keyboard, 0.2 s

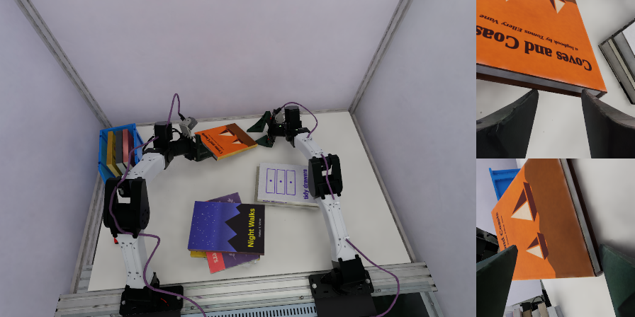R 46 928 720, -87 34 34, 35 94 -5, 84. L -142 862 590, 76 42 49, 64 -46 -61, 43. Camera 976, -2 84 54, 100 2 0

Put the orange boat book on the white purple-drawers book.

L> f4 w3 k3 e4 l4
